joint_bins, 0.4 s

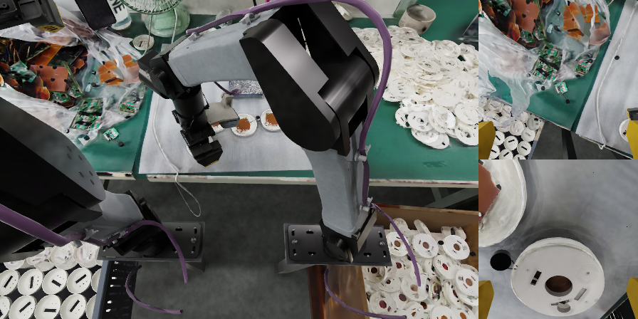R joints 53 118 83 -55 0 113, 227 110 237, 0 -1 -100, -87 -50 1, 92. L joints 37 77 97 -82 7 11, 237 343 523, 44 18 -88, 40 -92 1, 93. Camera -85 9 768, 45 1 -89, 2 -100 0

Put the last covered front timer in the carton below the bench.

128 129 126 131 128 128 255 128 128 128 128 128 128 255
